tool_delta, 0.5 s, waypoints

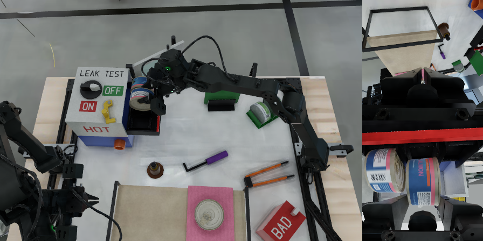R -135 812 488, -86 51 0, -4 -5 -100, 43. L -235 763 132, 57 81 16, 2 -21 98, 0. Camera 1034, -1 90 43, 100 1 0

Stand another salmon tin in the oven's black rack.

R508499507500500500457 L500500500500500500500
